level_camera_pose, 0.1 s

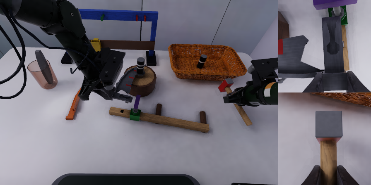R 330 383 324, -9 80 59, 98 -3 20, 16. L -79 346 298, 34 94 -7, -24 2 -97, 24. Camera 439, 2 76 65, 100 -3 0
R583596331491580559598497520016 L480587324534594493476502403024

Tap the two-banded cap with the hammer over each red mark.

R582600329489581558598499519000 L480587324534594493476502403000
